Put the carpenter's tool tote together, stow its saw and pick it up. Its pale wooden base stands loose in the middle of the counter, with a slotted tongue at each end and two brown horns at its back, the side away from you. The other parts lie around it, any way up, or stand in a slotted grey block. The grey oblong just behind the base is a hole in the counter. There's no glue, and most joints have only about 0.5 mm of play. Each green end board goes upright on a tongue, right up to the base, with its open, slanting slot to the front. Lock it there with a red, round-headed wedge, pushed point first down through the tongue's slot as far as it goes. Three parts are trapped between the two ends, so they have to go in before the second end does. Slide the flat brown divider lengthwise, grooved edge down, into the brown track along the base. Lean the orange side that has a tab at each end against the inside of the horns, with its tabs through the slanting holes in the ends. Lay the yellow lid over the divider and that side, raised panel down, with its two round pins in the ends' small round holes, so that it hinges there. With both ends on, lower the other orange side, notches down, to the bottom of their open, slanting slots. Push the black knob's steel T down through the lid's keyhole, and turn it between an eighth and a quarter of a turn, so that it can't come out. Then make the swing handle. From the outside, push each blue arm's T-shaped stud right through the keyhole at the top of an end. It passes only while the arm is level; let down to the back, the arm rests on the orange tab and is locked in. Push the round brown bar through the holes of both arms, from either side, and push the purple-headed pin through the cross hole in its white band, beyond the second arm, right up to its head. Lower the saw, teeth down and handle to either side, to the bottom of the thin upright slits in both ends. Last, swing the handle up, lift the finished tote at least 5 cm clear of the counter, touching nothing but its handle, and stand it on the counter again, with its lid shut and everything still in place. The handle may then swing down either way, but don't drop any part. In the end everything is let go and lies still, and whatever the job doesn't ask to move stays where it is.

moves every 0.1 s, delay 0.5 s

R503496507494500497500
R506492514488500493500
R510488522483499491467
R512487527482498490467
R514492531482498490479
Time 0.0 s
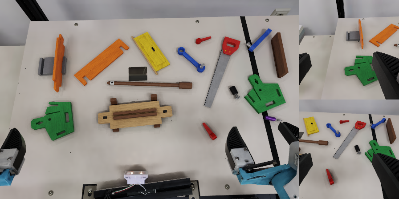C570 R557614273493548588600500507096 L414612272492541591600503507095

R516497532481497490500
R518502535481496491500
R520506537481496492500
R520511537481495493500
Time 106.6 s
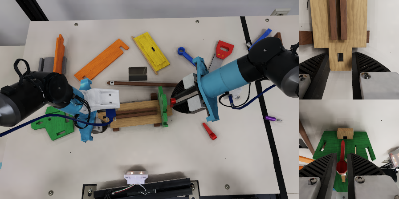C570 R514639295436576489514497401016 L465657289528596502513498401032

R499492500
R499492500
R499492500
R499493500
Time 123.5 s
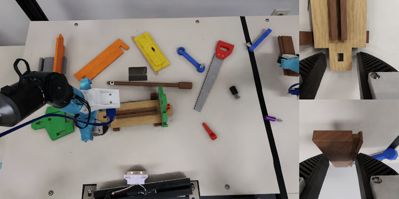C570 R608648340501573568400498503042 L465656290529596502513499401046

R496478508502490481490 L491468471506495492500
R494477510503488479490 L493465475509492488500
R491475512504487477490 L494462488512489486500
R490474513504486476490 L495462499514488486500
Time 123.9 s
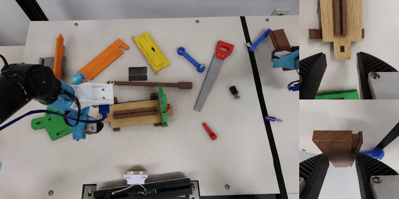C570 R603644342504574567403518486042 L463646289530595505513501401046

R489473514504486477490 L495463512514488487500
R489472514505487478490 L495463521515489488500
R492474511506490483490 L496470520512491491500
R492473511506491485490 L495471524511492493500
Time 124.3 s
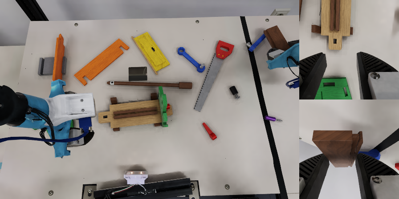C570 R600643344510574567410535475042 L460634281539591515520508402046

R492473511506491485490 L494469530512492494500
R490472512507490484490 L493466535513491494500
R487471512507489483490 L493469540512492495500
R486470512508489484490 L494475543509493496500
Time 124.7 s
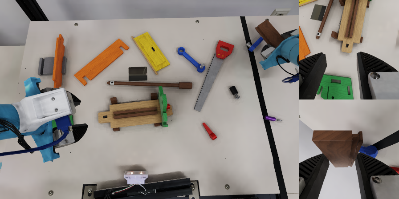C570 R595640348514570570425553462042 L458623284547582533534518408046

R485469512508489484490 L495481545507494497500
R480467514509487483490 L497489532505496498500
R475464516511484481490 L498494518503497499500
R469462517512482480490 L500498507
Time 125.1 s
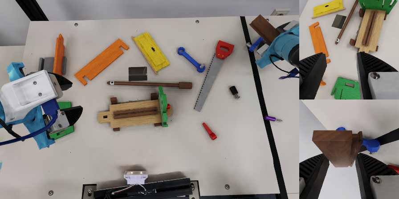C570 R590638351516566573437564456042 L456614293549574546543526413046

R465461516513482481490 L500499504
R476467511511488486490 L499499504
R475467509511488487490 L499499504
R471466509512487487490 L500500503
